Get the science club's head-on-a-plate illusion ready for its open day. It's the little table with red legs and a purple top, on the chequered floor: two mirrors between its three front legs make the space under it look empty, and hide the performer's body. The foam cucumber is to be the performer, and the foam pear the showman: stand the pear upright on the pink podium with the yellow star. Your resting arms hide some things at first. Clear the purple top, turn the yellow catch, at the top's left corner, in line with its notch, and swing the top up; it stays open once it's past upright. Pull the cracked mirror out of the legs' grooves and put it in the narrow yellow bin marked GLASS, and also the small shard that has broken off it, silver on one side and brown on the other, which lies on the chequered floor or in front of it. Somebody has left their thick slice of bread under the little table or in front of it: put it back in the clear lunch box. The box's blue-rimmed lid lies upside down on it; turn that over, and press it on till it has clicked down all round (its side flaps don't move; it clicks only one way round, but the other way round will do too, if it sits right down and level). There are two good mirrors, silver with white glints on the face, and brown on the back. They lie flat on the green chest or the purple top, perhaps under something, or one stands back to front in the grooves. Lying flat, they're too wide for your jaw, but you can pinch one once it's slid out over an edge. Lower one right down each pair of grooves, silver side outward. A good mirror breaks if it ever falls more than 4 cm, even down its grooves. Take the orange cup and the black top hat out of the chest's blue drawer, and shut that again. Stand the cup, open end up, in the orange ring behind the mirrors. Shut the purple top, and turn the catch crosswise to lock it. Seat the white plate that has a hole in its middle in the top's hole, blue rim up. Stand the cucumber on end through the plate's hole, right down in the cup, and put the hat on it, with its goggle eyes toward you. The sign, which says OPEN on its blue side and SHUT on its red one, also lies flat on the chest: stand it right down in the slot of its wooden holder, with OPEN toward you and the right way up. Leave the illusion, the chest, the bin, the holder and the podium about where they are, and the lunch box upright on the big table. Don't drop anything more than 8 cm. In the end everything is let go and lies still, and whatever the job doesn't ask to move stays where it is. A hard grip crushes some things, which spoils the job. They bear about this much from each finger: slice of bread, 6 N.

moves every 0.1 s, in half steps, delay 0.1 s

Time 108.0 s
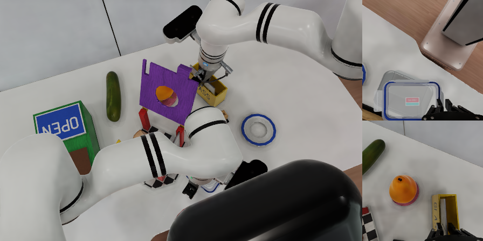C566 R512668362498597522574486566019e556574317 L506671289500600500441500419007e457586271

hold
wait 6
R501478498500500500506
R504458495501498503506
R509456493505492509511
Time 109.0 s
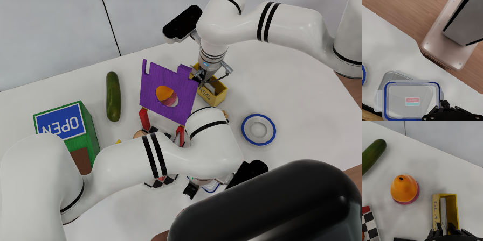C566 R512665361498597522574486566022e559573318 L506671289500600500441500419002e457586271

R516466487508488512508
R525472487508486512512 Le496478509
R525474487509486515508 Le495474511
R532472472513476525527 L498478504499498497499
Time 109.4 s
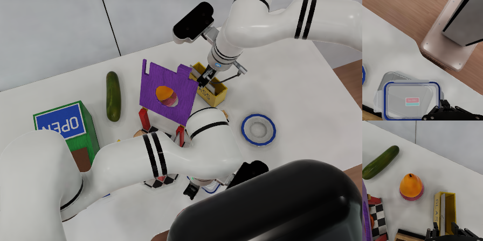C566 R513659357487596526568490573035e574570319 L506671288500600500441500419002e457584272

R540472458520464535523 L498456504
R556474455524464534516 L499442497489486491499
R558476455524466534500 L499436491478476484499
R552474450528466536500 L498440490471466477499
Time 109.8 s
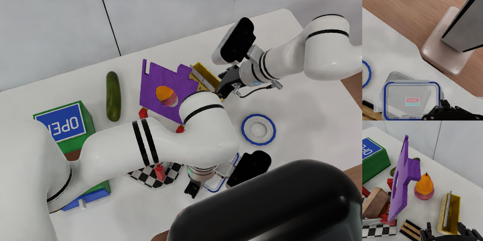C566 R519653347457585531548492587060e603570311 L507662287505600494446498416002e454580273

R554474451531470535500e622496383 L497446486466462472499
R552476444531472533500 L497448488464460472499
R552476446533474534500 L498448488464460473499
R550476443537476535500 L506448496465460474499
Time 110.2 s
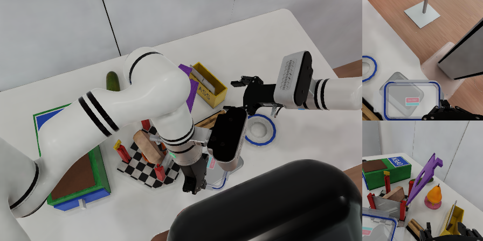C566 R527647337429562535528480594061e625569291 L508650284528593475468484406002e446579271

R549472447539478536500 L514446504466460472499
R542474444538478534500e513526455 L519446512464460472499
R535472443538478534500 L522446516464460472499
R525476456529484528500 L524446519464462472499
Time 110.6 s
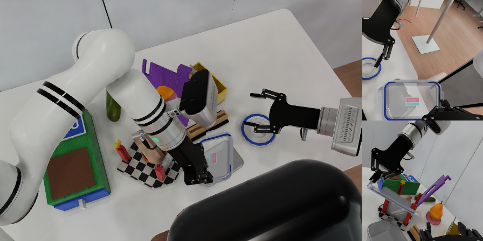C566 R536642326412532534520459589061e631570279 L511639286554577465490465407002e442581269

R517484466521488522500 L524446519464462472499
R505488483510494513500 L530446526464462472499
R499496493 L535444535465462470499
L542444544465460470499
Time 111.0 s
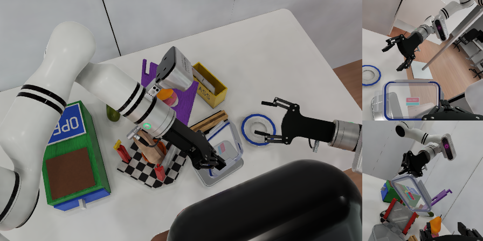C566 R539639320406517531519451585061e630577276 L517627291577554466505443418002e441583267

L544446549466460472499
L545448552466462472499
L543448553468464473499
L534460543475472478499
